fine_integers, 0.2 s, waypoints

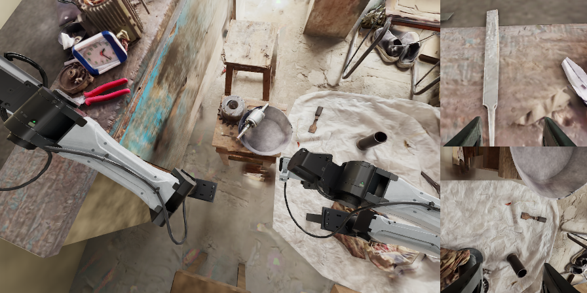R 146 -87 183, 45 8 -89, 88 12 45, 47. L 58 567 433, 2 80 -60, 100 -6 -5, 45. Camera -24 87 797, 27 17 -95, 22 -97 -11
14645,-8720,18308,18331,21148,5171,4723,5836,56736,43344,-17368,-15896,-8127,4524

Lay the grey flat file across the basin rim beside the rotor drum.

14644,-8722,18328,18330,21149,5166,4818,4183,56878,40562,-17521,-16823,-7831,4494
